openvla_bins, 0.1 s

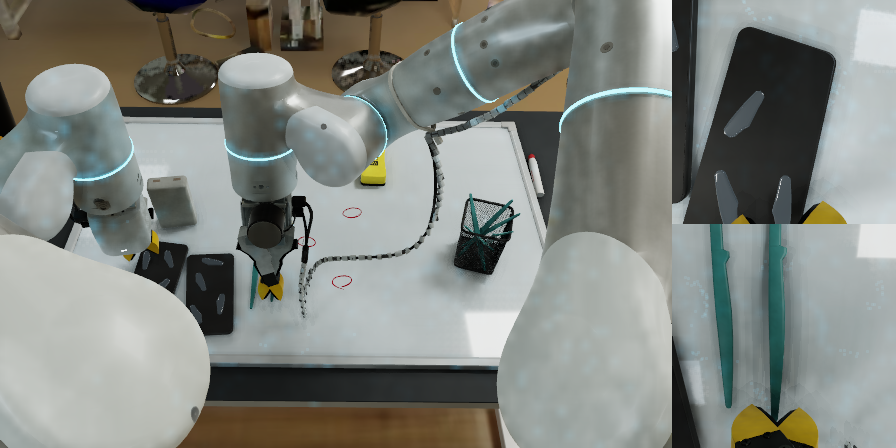R -107 126 948, -1 78 62, 100 0 2, 6. L -338 58 999, -1 64 77, -99 8 -9, 23. Camera 836, 1 -64 -77

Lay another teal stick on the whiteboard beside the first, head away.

128 128 128 128 128 128 0 128 128 128 128 128 128 38
